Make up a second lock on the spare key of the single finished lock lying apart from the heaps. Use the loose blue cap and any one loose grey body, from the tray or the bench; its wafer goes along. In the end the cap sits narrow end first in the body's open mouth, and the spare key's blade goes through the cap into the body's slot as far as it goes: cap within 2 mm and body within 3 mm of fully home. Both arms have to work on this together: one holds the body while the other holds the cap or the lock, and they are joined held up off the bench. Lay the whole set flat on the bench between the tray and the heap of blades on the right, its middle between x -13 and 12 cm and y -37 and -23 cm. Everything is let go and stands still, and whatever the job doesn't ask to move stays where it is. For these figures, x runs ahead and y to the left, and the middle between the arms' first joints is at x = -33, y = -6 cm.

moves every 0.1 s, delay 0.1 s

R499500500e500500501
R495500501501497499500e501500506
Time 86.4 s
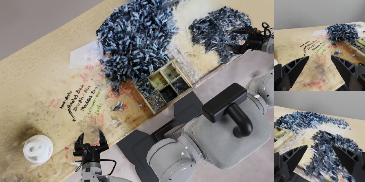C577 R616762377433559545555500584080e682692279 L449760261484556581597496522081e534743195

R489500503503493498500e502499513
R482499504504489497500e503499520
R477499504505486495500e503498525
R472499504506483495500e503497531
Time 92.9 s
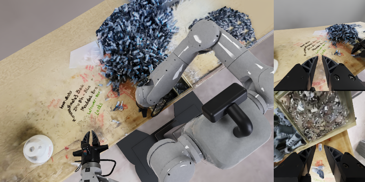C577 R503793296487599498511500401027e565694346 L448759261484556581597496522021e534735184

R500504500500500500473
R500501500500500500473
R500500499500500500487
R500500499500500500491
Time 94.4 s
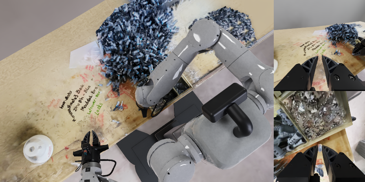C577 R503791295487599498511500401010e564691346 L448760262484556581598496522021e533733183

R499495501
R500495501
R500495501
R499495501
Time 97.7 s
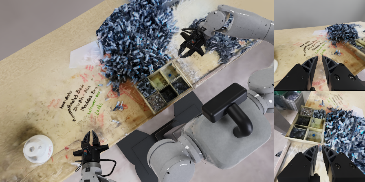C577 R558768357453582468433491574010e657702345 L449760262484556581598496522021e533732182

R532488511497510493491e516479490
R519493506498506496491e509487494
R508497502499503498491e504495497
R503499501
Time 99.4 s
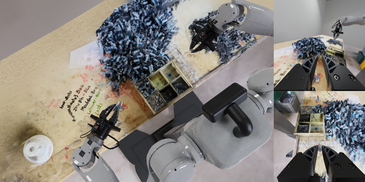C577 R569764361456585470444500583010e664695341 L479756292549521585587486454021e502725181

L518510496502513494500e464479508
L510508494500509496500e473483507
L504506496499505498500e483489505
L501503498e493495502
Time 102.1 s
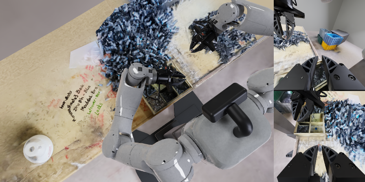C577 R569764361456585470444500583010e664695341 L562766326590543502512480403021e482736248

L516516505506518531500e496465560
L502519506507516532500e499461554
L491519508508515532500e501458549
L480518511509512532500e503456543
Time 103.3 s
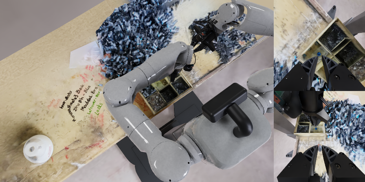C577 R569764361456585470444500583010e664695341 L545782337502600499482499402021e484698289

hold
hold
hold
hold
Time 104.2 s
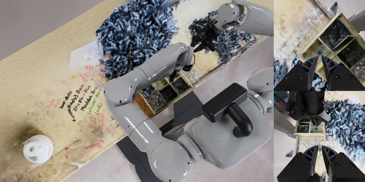C577 R569764361456585470444500583010e664695341 L544784338500600500483501402021e485698290

L499509501
L500510501
L501511499
L501512499
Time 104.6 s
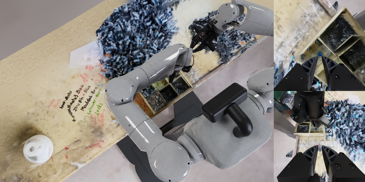C577 R569764361456585470444500583010e664695341 L544788338500600501483501402021e485698290

L501512499
L501510500
L501507500
L501504500500501500478
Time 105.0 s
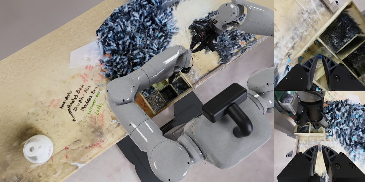C577 R569764361456585470444500583010e664695341 L544792338500600500483500402021e486700290

L501502499500501500478
L501501500500500500487
L501501500499500500487
L501501499499500500487
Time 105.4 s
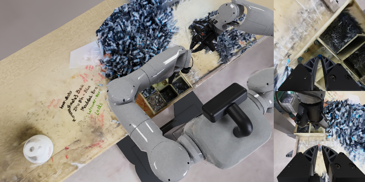C577 R569764361456585470444500583010e664695341 L544792338500600500482500402014e486701290

L501495499
L501489499
L501485501
L500484502
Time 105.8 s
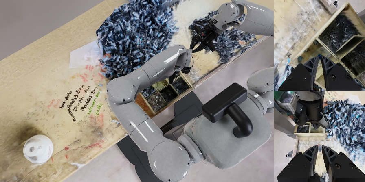C577 R569764361456585470444500583010e664695341 L544790337500600499482499402014e486699291

L500484502
L500484502
L501484501
L501484501e498484502
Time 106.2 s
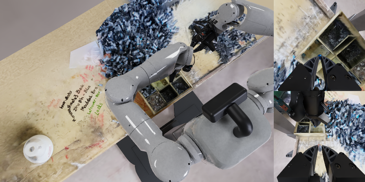C577 R569764361456585470444500583010e664695341 L544784338500600499482499402014e485696291

L501484501e499483502
L498484502
L500485501
L500484502
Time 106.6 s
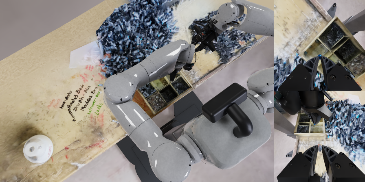C577 R569764361456585470444500583010e664695341 L544778337500600499482499402014e484691291

L501490502
L500496501
hold
Le500495501
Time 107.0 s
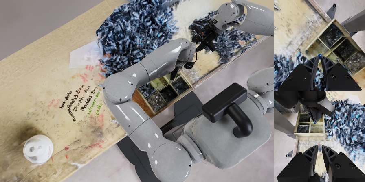C577 R569764361456585470444500583010e664695341 L544775338500600500482500402014e484689291

Le501495501
hold
hold
hold
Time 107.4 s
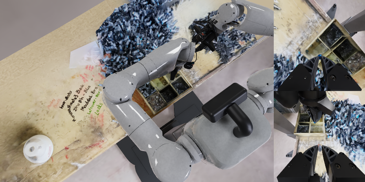C577 R569764361456585470444500583010e664695341 L544775338500600500482500402014e484687291

L500500504502501501490e500499500
L495499515507504502490e499497500
L489498529513508504490e498495499
L485495543519511505490e497492498
L484489553523515507490e496490498
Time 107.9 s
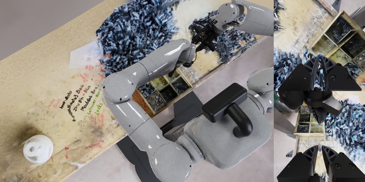C577 R569764361456585470444500583010e664695341 L542774347497599514474513404014e484686291

L485480559527519508490e496488497
L492472562529523509490e495486496
L499465559529527510490e496485496
L510460551529530510490e496484496
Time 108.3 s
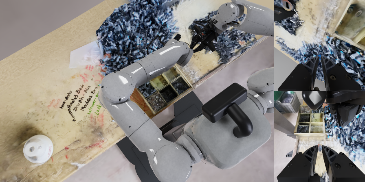C577 R569764361456585470444500583010e664695341 L538765371497585553444542429014e482681290

L519458540527533511490e495482495
L527461525524536512490e495482494
L532466510521537512490e495482493
L534476495516538513490e495482493
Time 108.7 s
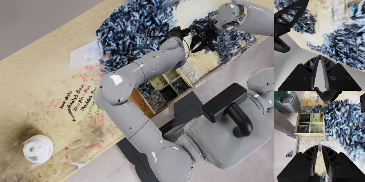C577 R569764361456585470444500583010e664695341 L549749386520561577414548485014e481675288

L532487482512537514490e496482493
L526497472509535514490e497483493
L518506464505533514490e497484493
L510512461501529514490e497486493
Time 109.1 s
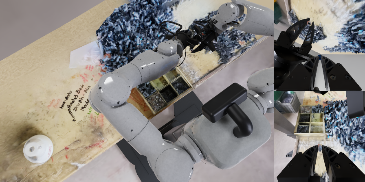C577 R569764361456585470444500583010e664695341 L563745377550556567413529540014e479668286

L502515463499525513490e497487493
L497515466499521511490e498489494
L492514472498516510490e498491495
L493511478498511508490e499494496
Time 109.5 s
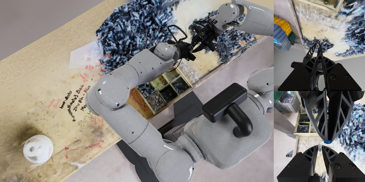C577 R569764361456585470444500583010e664695341 L564752361559566546429516568014e479664283

L495505488499506504490e499496498
L497502496e500498499
L498500500
hold
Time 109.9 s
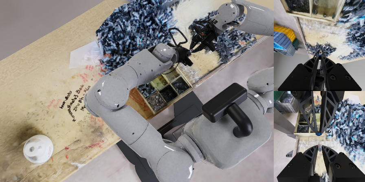C577 R569764361456585470444500583010e664695341 L563754356559570540434514574014e478662283

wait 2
L502503503
L503505504
L505506504
L503504502
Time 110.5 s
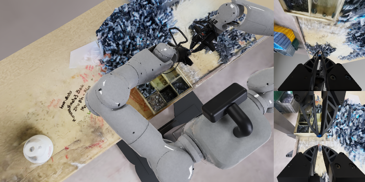C577 R569764361456585470444500583010e664695341 L563755357559570540434514574014e479663283

L503503502
L503503503
L504504503
L504504503
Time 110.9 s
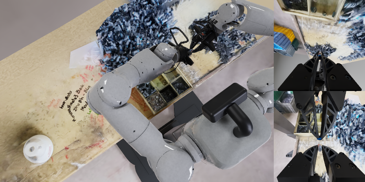C577 R569764361456585470444500583010e664695341 L564756358559570540434514574014e480664285

L503503502
L503502502
L503502503
L503503503
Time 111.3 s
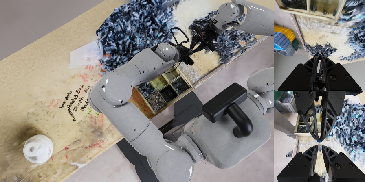C577 R569764361456585470444500583010e664695341 L565758359559570540434514574014e481665286

L503502503
L503502502
L503502502
L503502502
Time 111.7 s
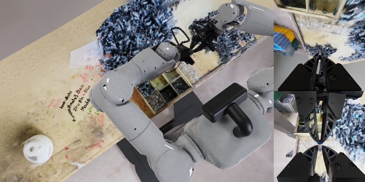C577 R569764361456585470444500583010e664695341 L566759359559570540434514574014e482665287

L502502502
L502501502
L502501502
L503502502
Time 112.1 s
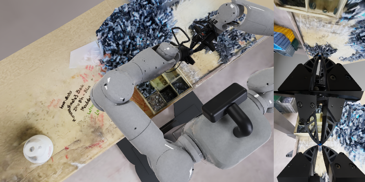C577 R569764361456585470444500583010e664695341 L567759360559570540434514574014e482666287

L503502502
L503502502
L502501501
hold
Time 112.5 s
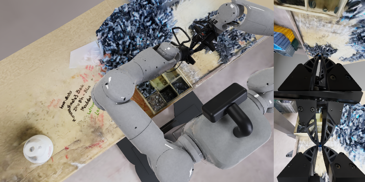C577 R569764361456585470444500583010e664695341 L567760360559570540434514574014e483667288

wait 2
L501501501
L502502502
L503502502
L502502501
L502501501
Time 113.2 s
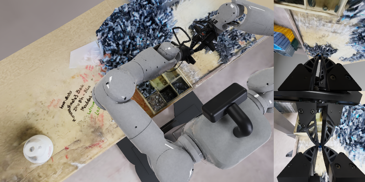C577 R569764362456585470444500583010e664694341 L568761361559570540434514574014e483667288

R499500498
R499500498
R499500498
R499499498
R498499498
R498499498
R498499498
R498499498
R498499498
R498499498
R498499498
R499499499
R499499499 L499500499
R498499498 L499499499
R499499499 L499499499500500500514
R499500499 L499499500500500500509
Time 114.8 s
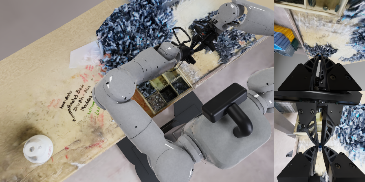C577 R570764361456585470444500583010e664694341 L568761361559570540434514574015e483668289

L499499500500500500506
R502501504
R502501504
R502501504
R503501504 L497496498500500500531
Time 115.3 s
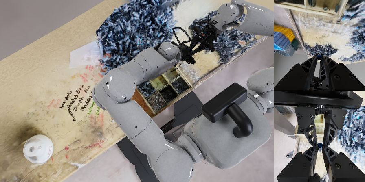C577 R569764360456584469443500582010e664695341 L568761361559570540434514574023e483667288

R503501504 L494493496500500500531
R503502504 L492491495500500500519
R503502504 L492491495
R503501504 L495494497
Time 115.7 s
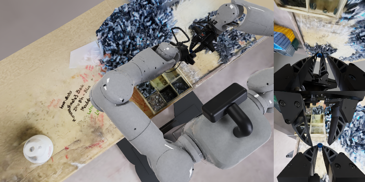C577 R568764360456584469443500582010e664695341 L566758359559570540434514574053e481665287

R503501504 L498498500
R503502505
R503502505
R503502505
R503502504
R503502504
R503501503
R503501504
R502501504
R502501503
R502501503
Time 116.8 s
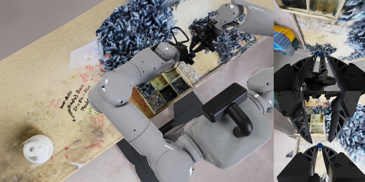C577 R569764360456584469443500582010e664695341 L565757359559570540434514574053e481664286

R502501503
R502501503
R502501503
R502501503
R502501502
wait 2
L488504498499498502500e497497496
L457514494497494508500e490492487
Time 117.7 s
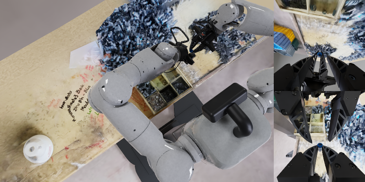C577 R569764361456584470443500582010e664695341 L565757359559570540434514573053e480664284

L416525485494488515500e481485474
L383530471491483519500e474480460
L365530452488479520500e470478449
L364525433486476519500e471480439
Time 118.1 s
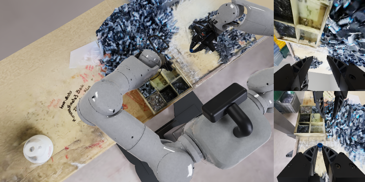C577 R569764361456585470443500582010e664694341 L529768349535585539419506559053e473659274

L379520416485475515500e474484434
L405516408485476510500e479490432
L434513409485479506500e485496436
L461511420488483502500e490501444
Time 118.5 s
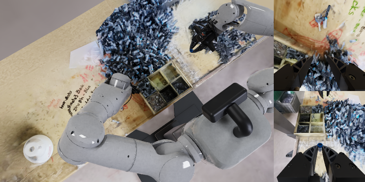C577 R569764361456585470443500583010e664694341 L485778314506597524404498529053e464654250

L481508440492488500500e494503456
L493504464495493499500e497503473
L499500487499497499500e499501488
hold
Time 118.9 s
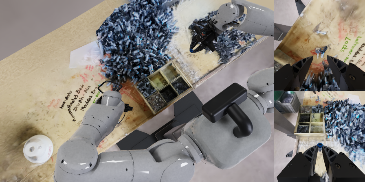C577 R569764361456585470443500583010e664694341 L477781293502599513401500515053e461654235

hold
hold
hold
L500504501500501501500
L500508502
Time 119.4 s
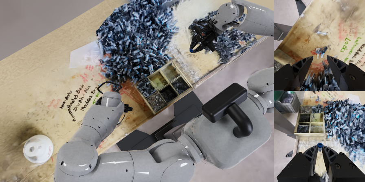C577 R569764361456585470443500583010e664694341 L477781293502599514401500515053e461655234

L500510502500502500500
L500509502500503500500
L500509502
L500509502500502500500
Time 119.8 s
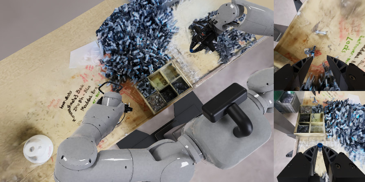C577 R569764361456585470443500583010e664694341 L477784293502599514402500517053e460656237

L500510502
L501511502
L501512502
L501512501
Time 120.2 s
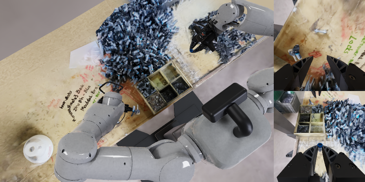C577 R569764361456585470443500583010e664694341 L477788294502599514402500519053e460658240

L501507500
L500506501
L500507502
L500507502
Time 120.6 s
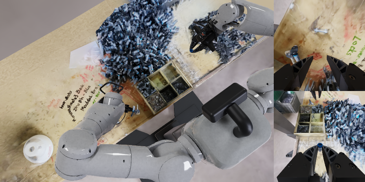C577 R569764361456585470443500583010e664694341 L477791294502599514402500519053e459660242

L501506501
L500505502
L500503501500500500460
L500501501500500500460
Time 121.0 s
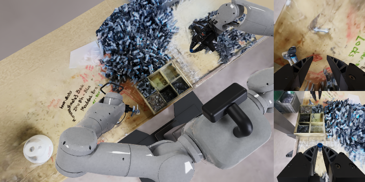C577 R569764361456585470443500583010e664694341 L477793295502599514402500519046e459662243

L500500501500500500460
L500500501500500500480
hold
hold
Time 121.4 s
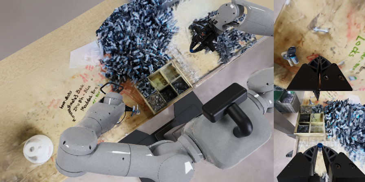C577 R569764361456585470443500583010e664694341 L477793295502599514402500519000e459662243

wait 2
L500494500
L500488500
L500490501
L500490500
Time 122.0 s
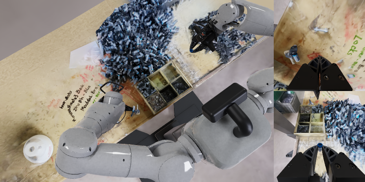C577 R569764361456585470443500583010e664694341 L477791295502599514402500519000e459660242

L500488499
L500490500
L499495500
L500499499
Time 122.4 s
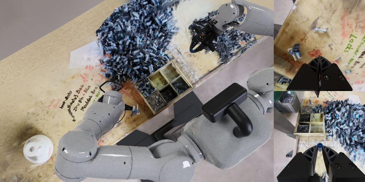C577 R569764361456585470443500583010e664694341 L477787295502599514402500519000e460658240

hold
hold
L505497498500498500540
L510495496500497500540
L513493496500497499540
